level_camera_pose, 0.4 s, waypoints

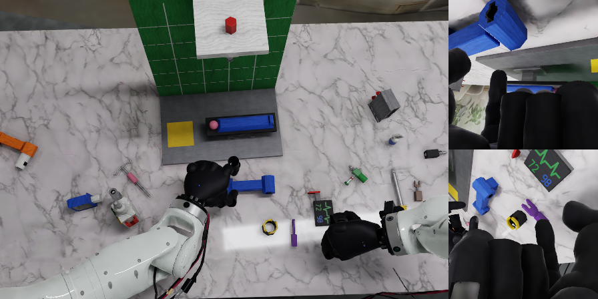R 248 1043 121, 1 99 13, 100 -1 0, 20, tips -13 -143 195, -2 -163 187, -30 -137 94, -13 -136 82, 2 -128 80. L 19 1063 244, 63 78 2, -3 0 100, 31, tips -35 147 186, -24 177 183, -29 139 85, -18 136 76, 1 130 70. Camera 1124, 0 96 29, 100 0 0
R562761280501599513600499500020t500500500i500500500m500500500r500500500l500500500 L505766311563578502497500600031t500500500i500500500m500500500r500500500l500500500

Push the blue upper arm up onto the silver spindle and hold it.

R551764278500599513600499500022t501500500i500501500 L505766311563578502497500600035
